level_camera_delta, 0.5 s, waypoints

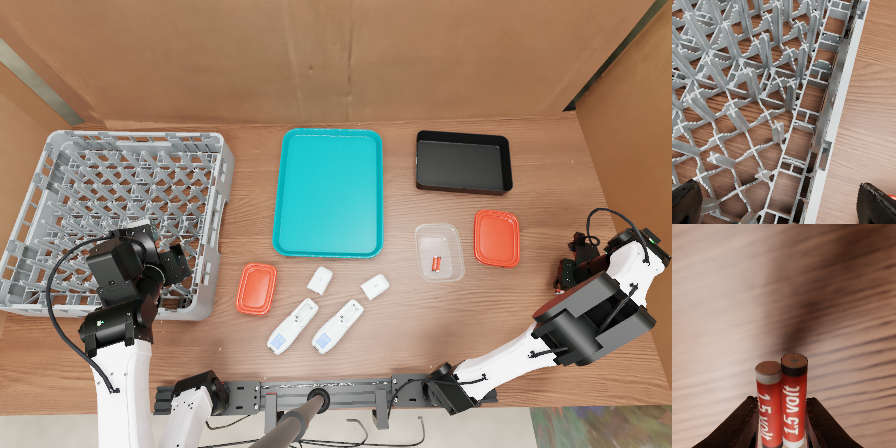R 553 899 190, -3 100 -3, 96 2 -28, 19. L -366 718 220, -19 74 65, 96 1 27, 72. Camera 945, -1 93 37, 100 1 0

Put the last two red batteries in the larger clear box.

R443451532502499499481 L500501499500500500501
